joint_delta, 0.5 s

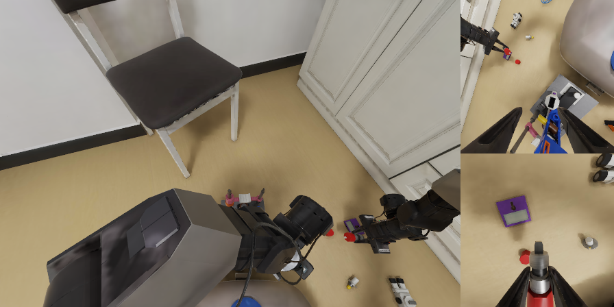R joints -19 152 -76 -5 21 72, 284 -427 107, -7 24 -97, -100 1 8, 24. L joints -58 138 -96 13 22 90, 266 -89 319, 16 -24 -96, -65 71 -28, 50. Camera 230 40 823, 51 0 -86, -1 -100 0

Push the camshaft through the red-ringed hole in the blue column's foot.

R591458538519510568483 L511522585335438418499
